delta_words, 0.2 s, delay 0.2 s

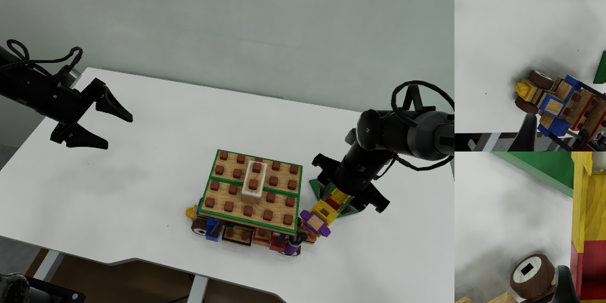R 220 523 247, -4 100 -6, 70 -1 -71, 45. L -218 418 344, 64 76 6, 71 -62 33, 73. Camera 643, 0 82 57, 100 0 0

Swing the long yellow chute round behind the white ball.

R right 4 up 4 away 3 tipaway 3 tipright 2 open 1 L right 0 tipaway 0 open 1
